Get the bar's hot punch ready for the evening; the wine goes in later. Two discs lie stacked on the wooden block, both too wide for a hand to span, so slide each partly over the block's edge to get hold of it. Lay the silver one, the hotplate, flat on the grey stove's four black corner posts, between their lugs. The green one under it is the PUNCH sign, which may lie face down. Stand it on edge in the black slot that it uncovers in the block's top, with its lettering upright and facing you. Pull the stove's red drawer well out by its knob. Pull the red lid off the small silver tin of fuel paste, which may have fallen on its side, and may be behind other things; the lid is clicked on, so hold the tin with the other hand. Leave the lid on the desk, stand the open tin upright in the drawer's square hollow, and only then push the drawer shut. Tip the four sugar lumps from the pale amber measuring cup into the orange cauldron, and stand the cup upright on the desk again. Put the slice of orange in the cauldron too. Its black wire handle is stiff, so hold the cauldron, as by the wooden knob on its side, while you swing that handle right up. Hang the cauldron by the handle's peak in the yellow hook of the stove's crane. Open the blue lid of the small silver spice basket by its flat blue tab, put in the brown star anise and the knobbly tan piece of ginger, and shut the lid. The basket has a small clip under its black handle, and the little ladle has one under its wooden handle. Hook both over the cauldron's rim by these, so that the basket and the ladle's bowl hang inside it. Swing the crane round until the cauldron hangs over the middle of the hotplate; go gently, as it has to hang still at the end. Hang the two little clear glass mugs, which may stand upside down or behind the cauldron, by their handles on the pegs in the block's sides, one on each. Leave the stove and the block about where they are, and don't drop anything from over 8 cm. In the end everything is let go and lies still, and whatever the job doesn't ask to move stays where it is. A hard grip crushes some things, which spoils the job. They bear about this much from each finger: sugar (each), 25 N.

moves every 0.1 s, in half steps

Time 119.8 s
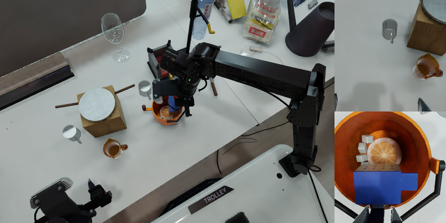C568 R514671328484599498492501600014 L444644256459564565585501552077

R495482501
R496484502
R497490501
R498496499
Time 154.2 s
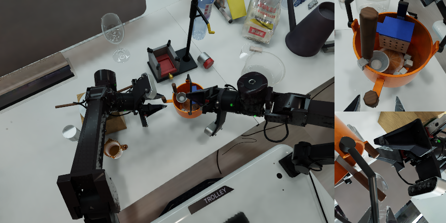C568 R517641322417544535444439444006 L501661325589540523527494404031

L515502513
L501498510502496504500
L495498504501498505474
L495498501501498505474
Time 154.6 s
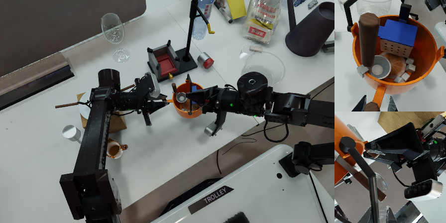C568 R517641322417544535444439444006 L502662326589540523528494404016

L495498501500498504487
L496496502501498503492
L497498501501498503492
L497498501501498503492
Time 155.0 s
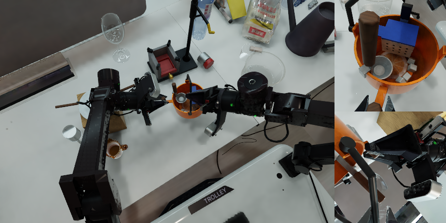C568 R517641322417543534445438444006 L502661326588541524528495404014

hold
hold
hold
hold
L496492502500500512490
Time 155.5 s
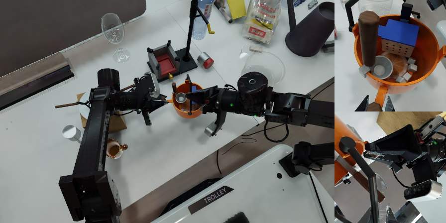C568 R517641322417543534445438444006 L502661326588541524529495404014

L496486502499500525490
L496482500499500534490
R499504497 L495482497499500534490
L497482498498500531490
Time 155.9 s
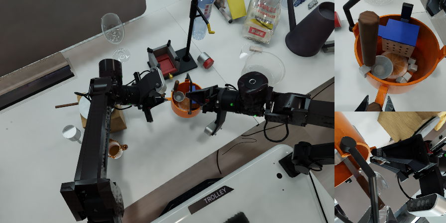C568 R517641323417543536444438444006 L501657327577559525529501404014

R499502497 L499484497498500527490
R500504496 L503492495498502515490
R499506495 L506500494
R499504495 L509500496
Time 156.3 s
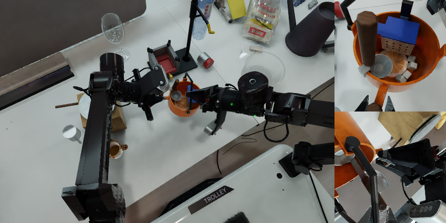C568 R518641323417543536444438445006 L499656327571566525530504405014

R499504495 L509498496
R498502496 L508498498
R499502497 L508498498
R499502497 L508498498
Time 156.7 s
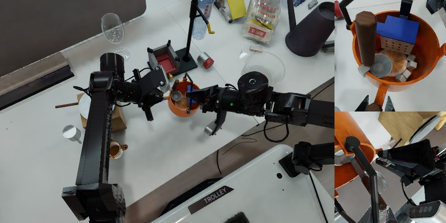C568 R518641323417543536444439444006 L499656327570567525530504405014

R499504497 L508498498
L507496500
L507496500
L507496500
L507496500
L507496500
L505496499
L505496499500500496519
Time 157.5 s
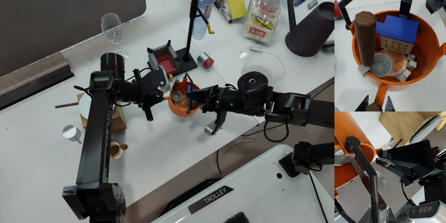C568 R518641323417544535444439444006 L500656327571566524529503404016

L507496500500500496519
L500500500500500500514
R503484515502508504495 L480510502499496509500
R502482520504510505495 L477510503498494511500
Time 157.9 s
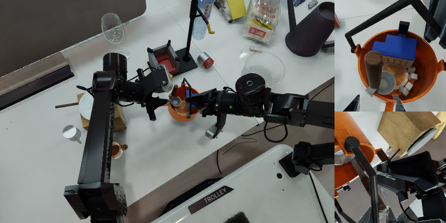C568 R517643321417546531445439443006 L502655327574563523528503404032

R501484514504508505495 L485508503498496508500
R499484509502504504495 L493504500
R500488504 L496502500
R500494500 L497504501
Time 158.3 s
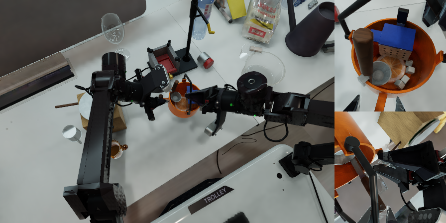C568 R517641322417544534445439443006 L501655327572565524529503404032

L474484492
L453462485
R507496508498516499495 L431462456494480506500
R514490520497532498495 L428476428489462512500
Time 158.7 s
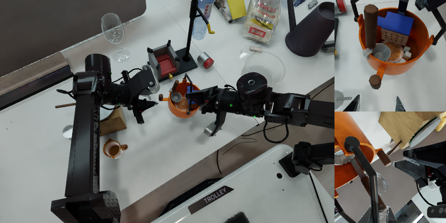C568 R518641323419544538442439446006 L491650320568568527537501407032

R525484533497548498495 L425482413490442517500
R530482540498556496495 L423486409492428518500
R532486541498558496495 L419494409494420515500
R533490542497558494495 L418496411495416513500
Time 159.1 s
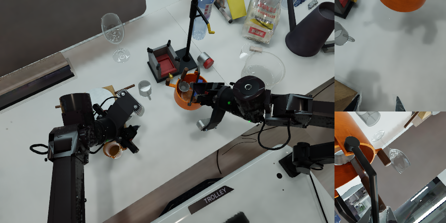C568 R521635329435545561428438468006 L477647300542577548573502432032

R536492542495560493495 L419496412499414509500
R539490541497560494495 L420494410503414506500
R541490540498560492495 L419494412507414504500
R544492539499560490495 L418494411511414502500
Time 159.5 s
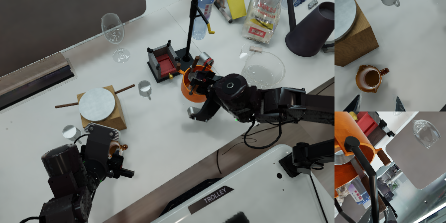C568 R525631335459548578421438496006 L463646280507577563598507481032

R547492539499560490495 L420494410514416499500
R548492537500562488495 L422494411519416499500
R551490536500562488495 L428494421520424498500
R555490536501562487495 L434494430522432499500
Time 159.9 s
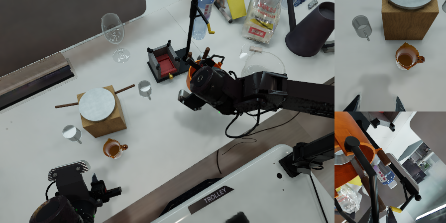C568 R529628341487552585425439526006 L450645262473570567595505532032

R558488536502560485495 L452496451517450498500
R557484533504558481495 L464496466514462499500
R545482533507542481495 L477498487509480501500
R536480534508526482495 L487498499504492500500
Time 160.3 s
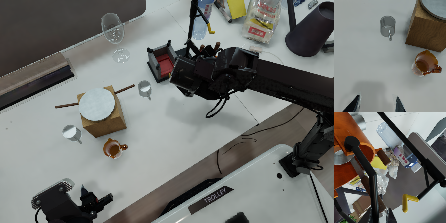C568 R533627347512556582435442549006 L445644256461565565586501551032

R529480526510512483495 L493496505
R527486513510506483495 L494498506
R525490505511504481495 L494498506
R525492505511504481495 L494498506
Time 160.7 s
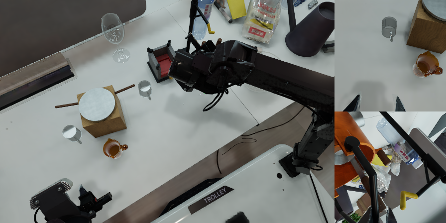C568 R533626348514556582437441551006 L444644256460564565586501551032

R522490506511502481495 L496498502
R524490507511502481495
R519492507509502484495
R511494504506502490495
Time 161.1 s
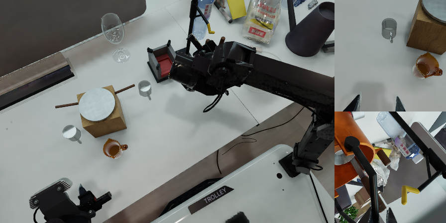C568 R535625349518552583434443550006 L444644256460564566586501551032

R507496504504502493495
R503498502
R502496501
R502496501
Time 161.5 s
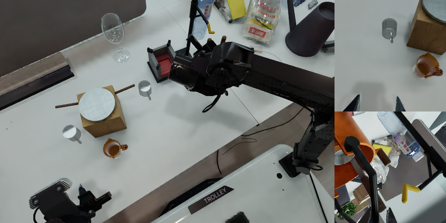C568 R536625349520551584433445549006 L444644256460564566586501551032

hold
hold
hold
R493500512
R489498524502498501495
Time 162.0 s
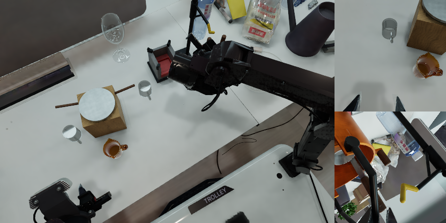C568 R535624350520550584433444549006 L444644256460564566586501551032

R485498530
R482498531
R480500530500496500495
R480502530
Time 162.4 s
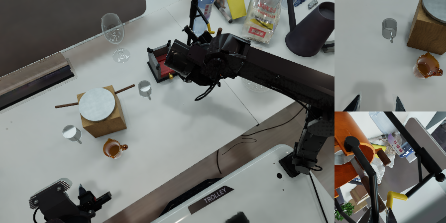C568 R533624356520549585433443548006 L444644256460564566586501551032

R480500530499494502495
R479502529499494502495
R477504528498494503495
R476506530498494503495
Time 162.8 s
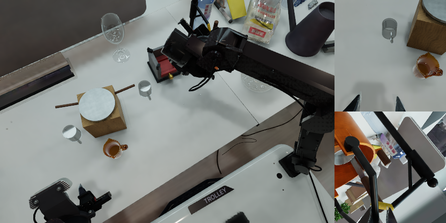C568 R531624363519547586432443547006 L444644256460564566586501551032

R478512522495492504495
R480518514495488504495
R484524504495486504495
R487524499494484506495
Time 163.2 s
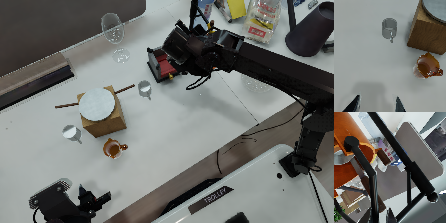C568 R529628365516548586429445544006 L444644256460564566586501551032

R489516496498484508495
R488516497498482508495
R488514497496486507495
R486512496493490505495
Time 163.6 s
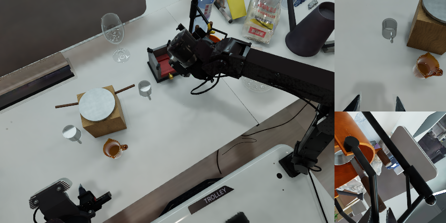C568 R529629365511546588427443539006 L444644256460564566586501551032

R489510496493492505495
R490510497493494505495
R490510497493494505495
R489510496493494505495
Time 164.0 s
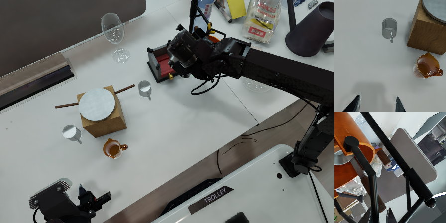C568 R529630365509547588427444539006 L444644256460564566586501551032

R493506496495496504495
R495504497495496504495
R495506497
R496506500
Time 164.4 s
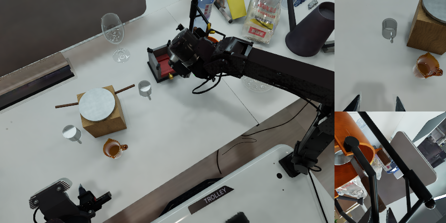C568 R529630365508549587427443539006 L444644256460564566586501551032

R496506500
R496504500
R496504500
R496504500
R497504498
R497504498
R497504501
R497504501
R497504498500498500514 L496504535501506498512
R497504498500498500505 L492508569505512496512
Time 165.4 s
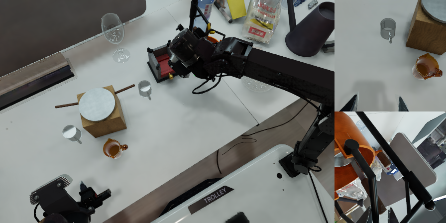C568 R528630365506550587428442538011 L443645260462565566587500550040

L485510609509518492506
R506494501 L483508633512522491500
R506494501501504498510 L485504646515526490500
R506494501503504499510 L486498649518526492500
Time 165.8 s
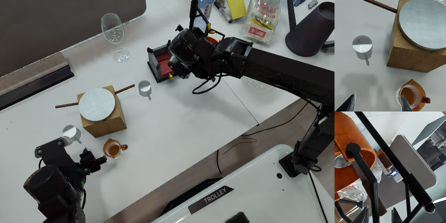C568 R528630365506550586427443538017 L440651284477565572592492537043

R504486481503502499505 L484498648518526492500
R500478461 L485500646517526491500
R483484449491494511516 L489498635515526490500
R472494449484490523516 L492498622512524491500
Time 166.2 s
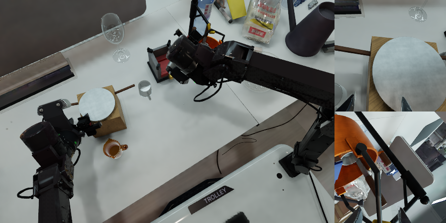C568 R526628358503552585428442538031 L436653311493561579596482522043

R449520452475476539509 L495496592510520494500
R429538452468466551500 L499494566509516496500
R416542454470458556500 L501490535505510499500
R411540453473454558500 L503490515504506500500
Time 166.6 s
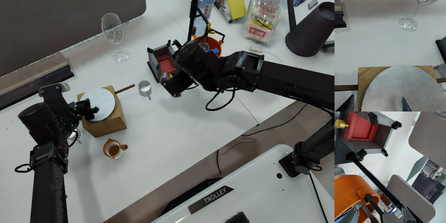C568 R515637349470563572439429536036 L435654322501559581596478515043

R411534453480450558500 L504490505
R410528452485448558500 L505492503
R410524452490446557500 L503492502
R411522451493444556500 L503492502
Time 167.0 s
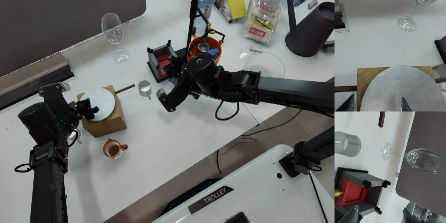C568 R500647341431553550455415528036 L435654322502558581597478514043

R413518450500442556500 L502492504
R413520450504440553500 L501494503
R417520448509438552500
R422516448514438552500
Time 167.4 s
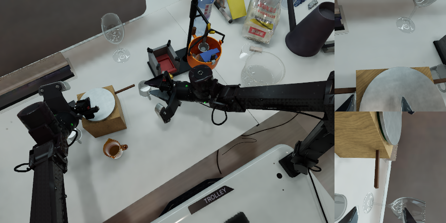C568 R485655334406527521476404514036 L435653322502558582597478513043

R434512450516444548500
R444510454517448542500
R458498464516460532500
R470492471515470527500
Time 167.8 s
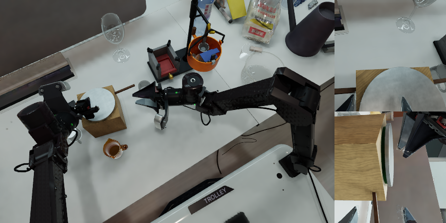C568 R475660327400505495495400502036 L435653322502558582597478513043

R485488482509482517500
R494492490505490507500
R499490495502494504500
R499494495
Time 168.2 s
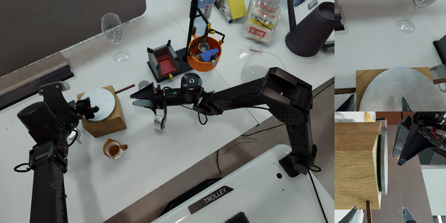C568 R473659326400501491499400499036 L435653322502558582597478513043

R499496495
R499494495
R500496496
hold
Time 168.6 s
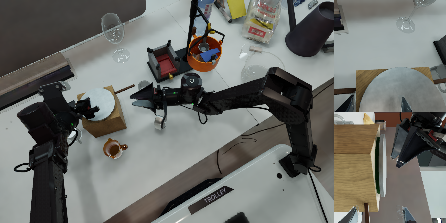C568 R473659326401500489500400499036 L435653322502558582597478513043

hold
hold
hold
L500508500
L500516500
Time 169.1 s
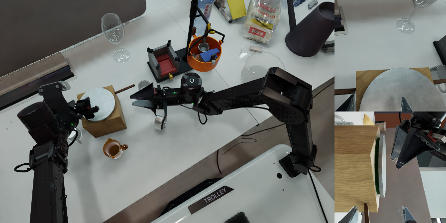C568 R473659325401500489500400499036 L435653322502557582597478513043

L498522499
L498524499
L498518499
L498512499
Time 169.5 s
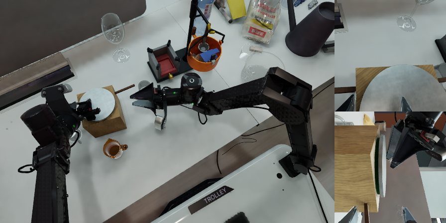C568 R473659325401500489500400499036 L435656322502557582597478512043

L512506500
L525508501
L534508501
L533504503
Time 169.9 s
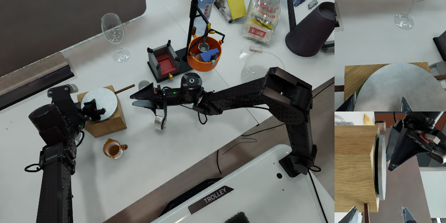C568 R473659325401500489500400499036 L439657323502557582597480512043

L536504502
L535504499
L523504500
L510504499
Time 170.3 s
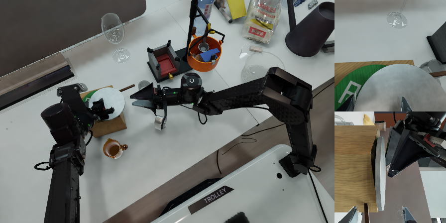C568 R473659325401500489500400499036 L445657323502557582597480512043

L501504498
L499504497
L499504497
L499504497
hold
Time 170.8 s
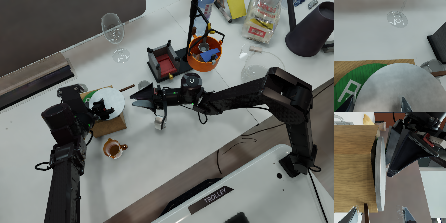C568 R473659325401500489500400499036 L445657323502557582597479512043

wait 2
L489500498
L479500497
R472502496 L477478496
R447504492 L482456499
R443508488 L493466500
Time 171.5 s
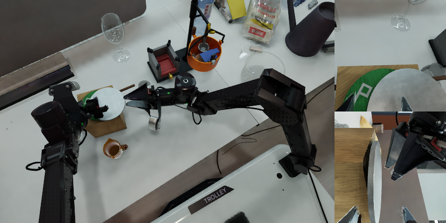C568 R469657324401498488502400498036 L441654323501558582597478514043

R453510494 L498486499
R474506501
R491506504
R498508503499504497464
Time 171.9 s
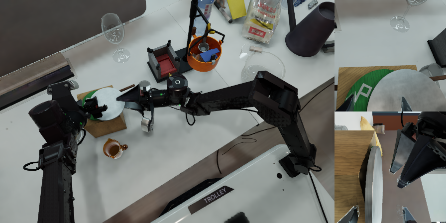C568 R463658323401499488501400499029 L441652323502558582597478513043

R498508503498504499464
R496506502498502499480
R497504501498502499495
R497500501500500500495
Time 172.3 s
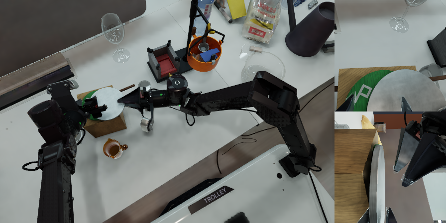C568 R463659324401500489500400500006 L441652323502557582597478513043

R497500501500500500495
hold
hold
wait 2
R520482505500508500495 L501498466498492503500
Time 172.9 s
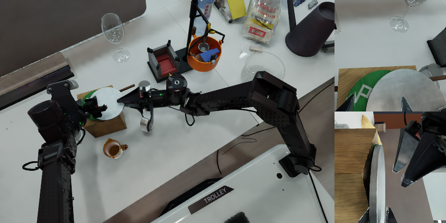C568 R463659324401500489500400500006 L441652322502558582597479513043

R541464512500516500495 L502494432496486507500
R565462563502542501495 L502486393494478510500
R578464612504562505495 L502484369494474510500
R583474636506576506495 L501488358491472511500
